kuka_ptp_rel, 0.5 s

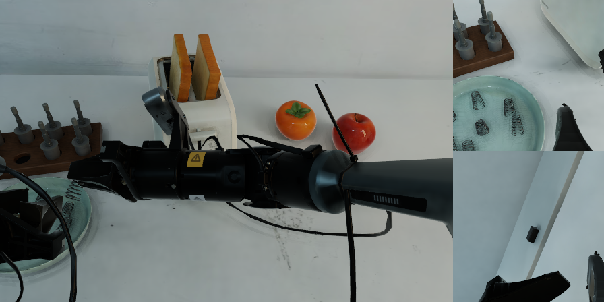R joints 42 122 -83 -61 -43 108, 338 190 174, 17 97 -16, 39 -22 -89, 14. L joints -12 54 -24 3 3 -4, 290 230 175, 85 -19 -50, -22 -97 -1, 35. Camera 19 29 507, 73 -2 -68, -1 -100 2

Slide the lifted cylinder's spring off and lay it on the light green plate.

R: GRIP(9.6)
L: PTP_REL {A1 -2.27, A2 5.04, A3 -1.54, A4 0.67, A5 -3.59, A6 -0.80}
L: GRIP(34.5)
